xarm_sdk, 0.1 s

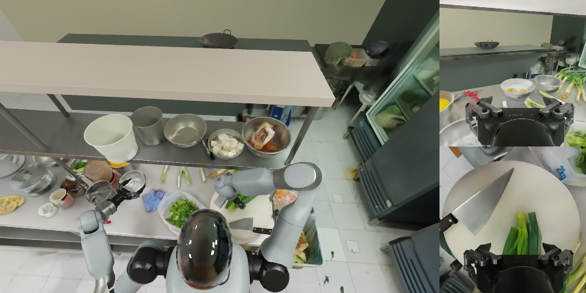R 352 -111 176, 17 -22 -96, 64 77 -6, 102. L 416 451 243, 88 -39 -27, -40 -91 1, 102. Camera -116 -41 1249, 63 3 -77, 5 -100 0
right.set_servo_cartesian([352.3, -111.5, 176.4, -176.3, 15.5, 141.1])
right.set_gripper_position(850)
left.set_servo_cartesian([416.4, 451.3, 242.6, 177.6, -74.2, -21.5])
left.set_gripper_position(850)

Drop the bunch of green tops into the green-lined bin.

right.set_servo_cartesian([354.4, -111.2, 177.4, -176.4, 15.6, 141.0])
